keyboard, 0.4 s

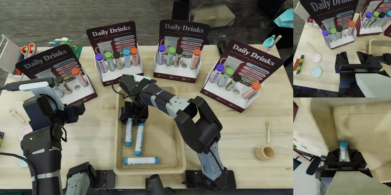R -91 819 251, -31 93 -21, 95 32 -2, 35. L -316 658 281, -10 71 70, 99 1 14, 49. Camera 844, -1 90 43, 100 2 0

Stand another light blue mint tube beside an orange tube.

R> a1 r1 x26
